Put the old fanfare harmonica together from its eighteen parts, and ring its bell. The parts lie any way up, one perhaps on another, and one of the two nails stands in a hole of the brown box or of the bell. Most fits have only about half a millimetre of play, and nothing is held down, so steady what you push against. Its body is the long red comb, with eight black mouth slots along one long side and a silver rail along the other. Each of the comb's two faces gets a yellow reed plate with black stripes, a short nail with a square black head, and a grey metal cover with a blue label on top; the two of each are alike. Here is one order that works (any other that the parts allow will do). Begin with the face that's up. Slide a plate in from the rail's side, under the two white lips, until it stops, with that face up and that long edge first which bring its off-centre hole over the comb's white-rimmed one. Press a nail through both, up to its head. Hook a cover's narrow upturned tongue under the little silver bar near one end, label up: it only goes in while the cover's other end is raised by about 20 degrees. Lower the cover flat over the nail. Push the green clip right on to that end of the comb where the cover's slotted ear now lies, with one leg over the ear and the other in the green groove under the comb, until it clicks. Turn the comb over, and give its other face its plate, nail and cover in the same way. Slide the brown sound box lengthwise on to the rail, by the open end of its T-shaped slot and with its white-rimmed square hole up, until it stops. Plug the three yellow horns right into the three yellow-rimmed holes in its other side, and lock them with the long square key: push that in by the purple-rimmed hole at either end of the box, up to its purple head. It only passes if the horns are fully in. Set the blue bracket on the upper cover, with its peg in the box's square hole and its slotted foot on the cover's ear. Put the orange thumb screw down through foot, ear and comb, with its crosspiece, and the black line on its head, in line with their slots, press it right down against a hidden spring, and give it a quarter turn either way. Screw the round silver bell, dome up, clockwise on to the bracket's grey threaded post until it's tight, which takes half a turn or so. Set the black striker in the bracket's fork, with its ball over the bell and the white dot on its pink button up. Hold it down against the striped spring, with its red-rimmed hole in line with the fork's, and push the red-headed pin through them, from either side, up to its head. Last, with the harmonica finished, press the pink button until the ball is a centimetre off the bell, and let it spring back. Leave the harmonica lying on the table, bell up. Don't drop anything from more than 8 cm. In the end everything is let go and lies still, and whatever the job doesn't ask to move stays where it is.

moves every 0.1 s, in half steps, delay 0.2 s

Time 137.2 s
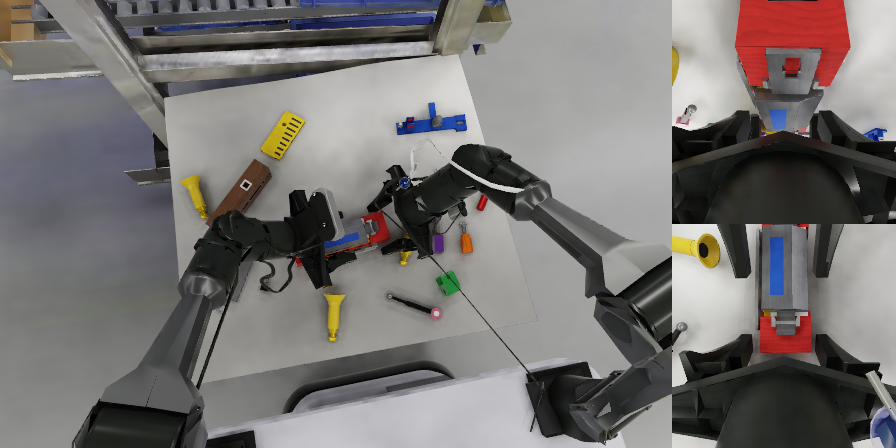C574 R521686299448584483470501596069 L506679294569569521470501595063

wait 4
R503486505 L488478497
R509472506 L477454493
R511466504 L454444484493490505500
R513462505 L435446478488480510500
R511464506 L439464479488478510500
R513458495505498497500 L434476476485472511500
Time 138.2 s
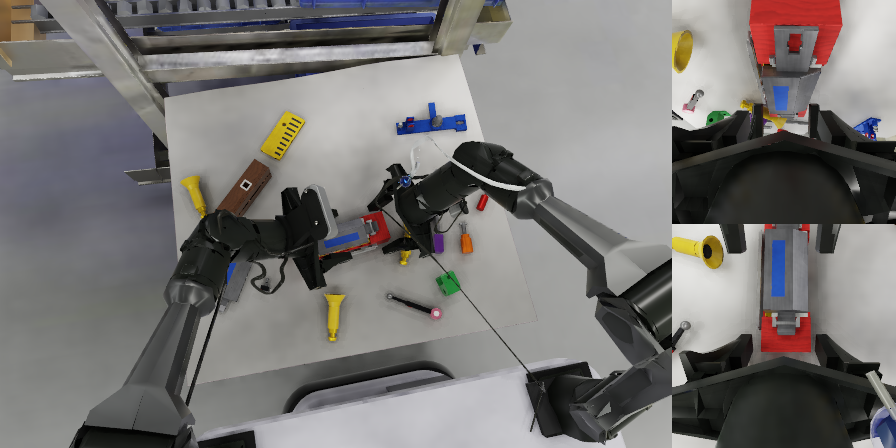C574 R522683299449584482469501595069 L501670292568570523466502594063

R518454483509494494500 L426484472483464513500
R515460485509494496500 L441496477483470511500
R521466470515486489500 L438500476483468511500
R527472451520478484500 L432502475483464511500
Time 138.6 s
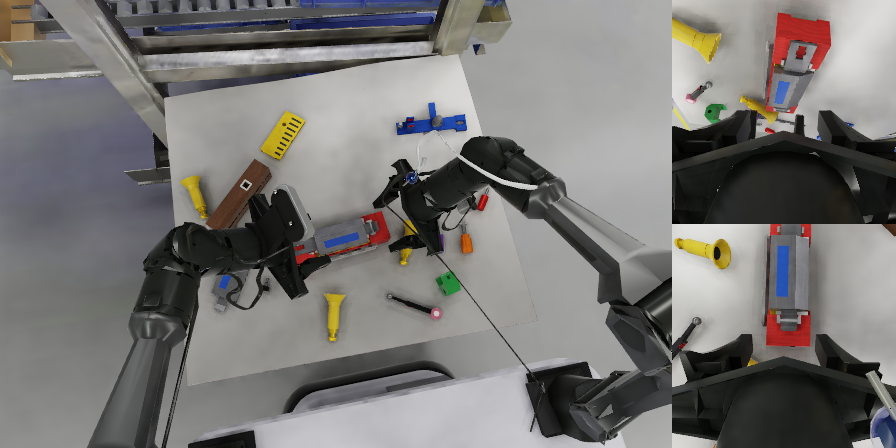C574 R524678298451586484467498594069 L492664288560574528451506587063

R533476440525472479500 L421502469483456513500
R538480439527470477500 L417500468483452515500
R540486445530470476500 L417504468485450513500
R543492450532470476500 L417506468487450514500
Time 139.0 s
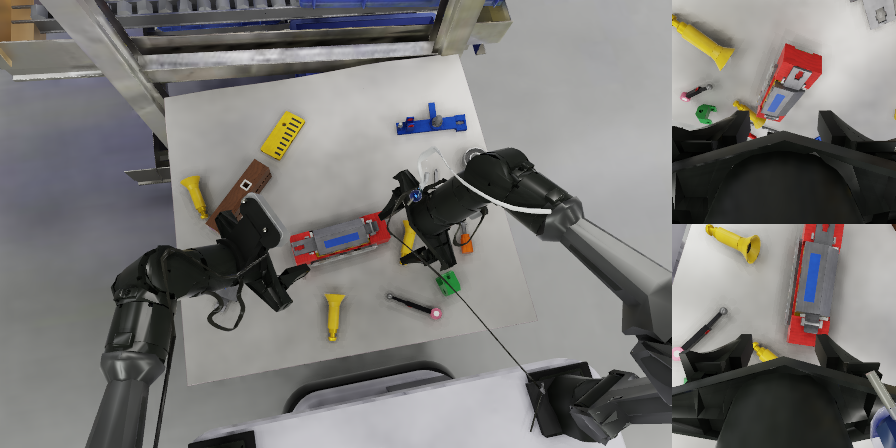C574 R528673290460591488453491588069 L482660282551579534436509576063

R546494459532470476500 L418508470487450512500
R546498465533470478500 L418508472489450512500
R547498473533470478500 L420510473491448512500
R545500479535468479500 L420512473493448513500
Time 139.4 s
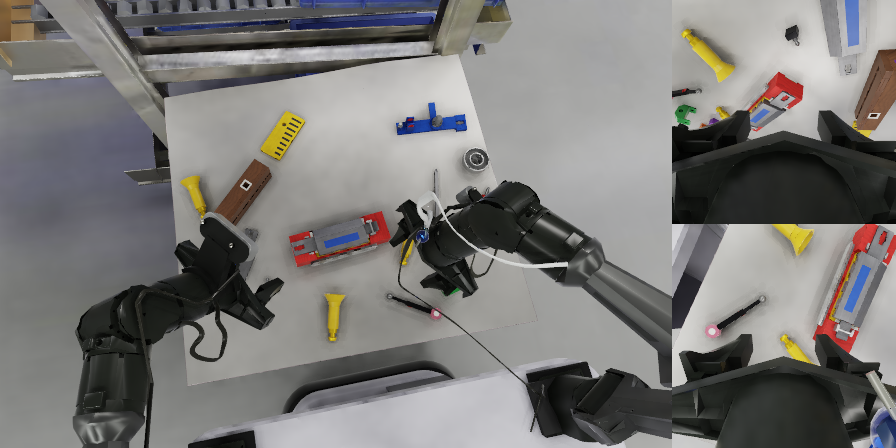C574 R534671280473596496436485575069 L472657274538584539418511557063

R541500488539466480500 L420512473493448513500
R541500492541466480500 L418510474495448513500
R537500500541464482500 L420510475497448512500
R536500504540464484500 L419510477499448512500
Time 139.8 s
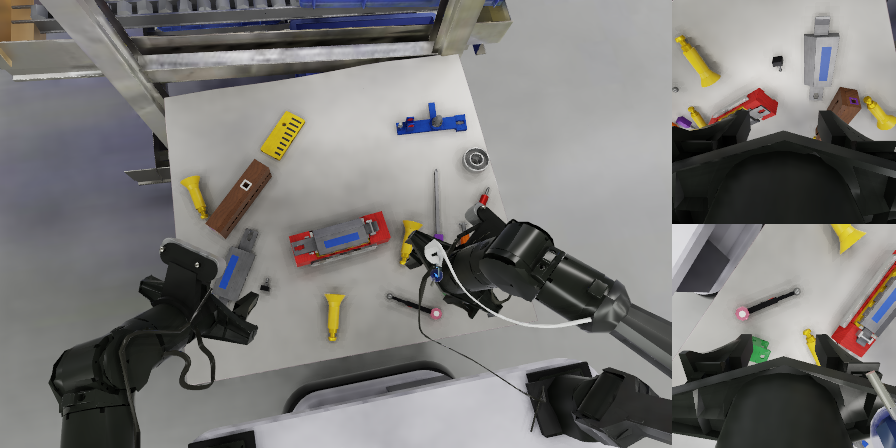C574 R541670273483598507421482559069 L462656267524586544406509533063

R533500509540464484500 L419512477499448512500
R530498513542462484500 L419510477501448513500
R525498516544462485500 L420510475503448513500
R523498517544460485500 L420508475503448513500
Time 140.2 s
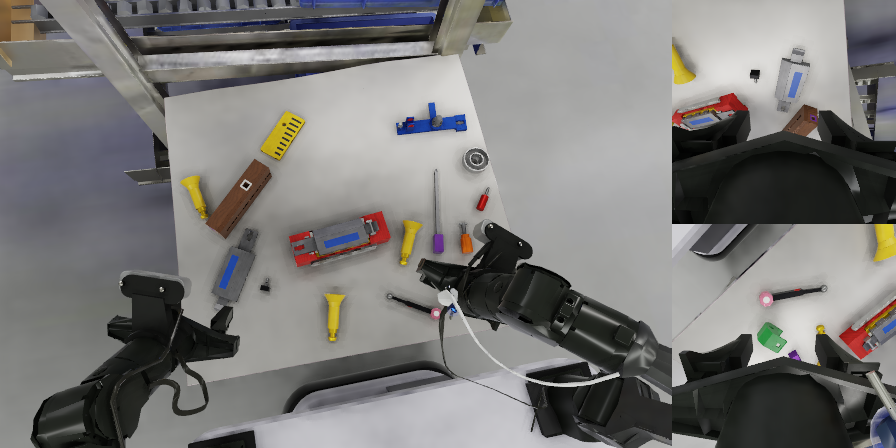C574 R547669270488597521411481540069 L454655259510587548401507507063

R518498520544460487500 L419506477505448513500
R515496524544460487500 L419506477505448513500
R509496524544458487500 L419504477507448514500
R505496526542460486500 L423504477509452514500
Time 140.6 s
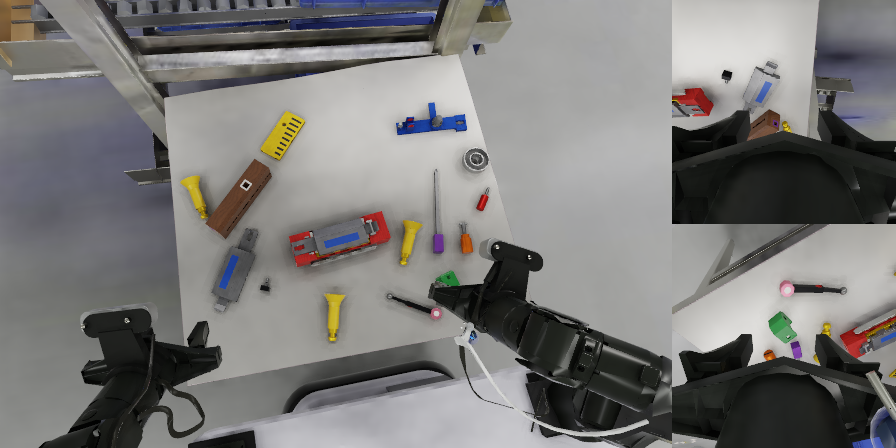C574 R552669269489593535404481519069 L446654252494586551402505481063

R499496524533468491500 L437504491507466514500
R497496526535466491500 L450506506503480513500
R495496523537462489500 L457504517501490515500
R493498523544456487500 L461506520499494514500
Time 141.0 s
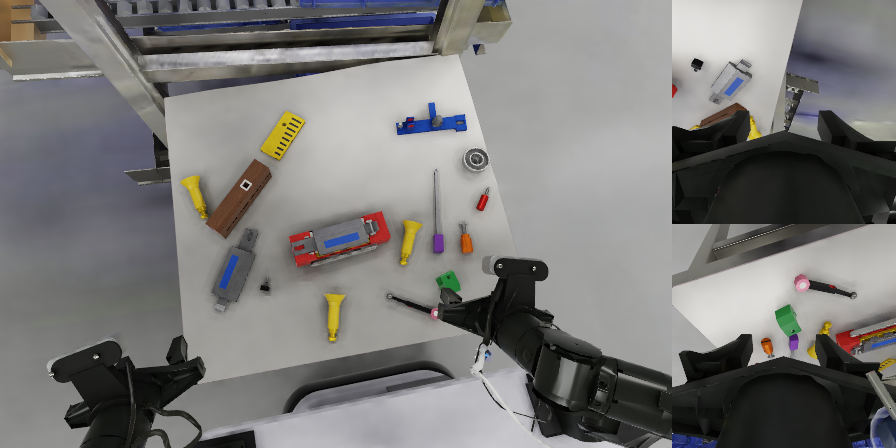C574 R555669269486588545401484501069 L441653246483583553408506462063

R489498524544454487500 L462506523499496514500
R483502523544454487500 L464504523499498514500
R479506522543454489500 L466506523499498514500
R479512522537464491500 L471504522499500512500
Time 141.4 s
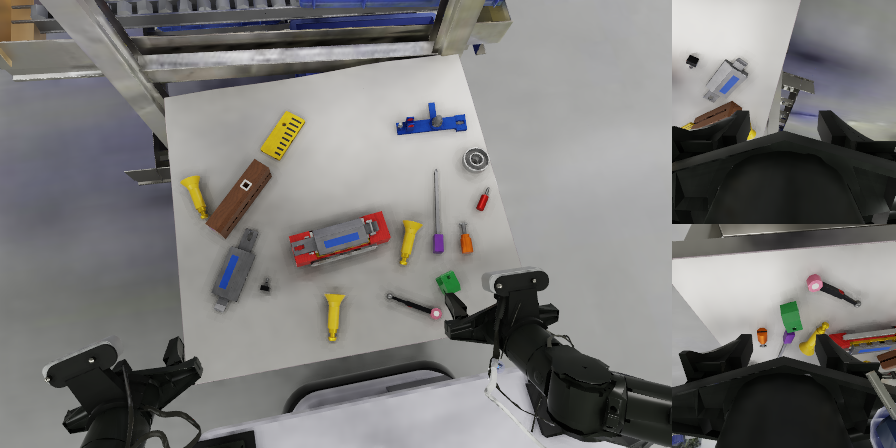C574 R556670269480580556403491478069 L440654246482584552409505460063

R477514522526474493500 L479500520502500509500
R477512522519482496500 L488496516503500505500
R479514520515486495500 L494496509
R483518521516488493500 L497498503
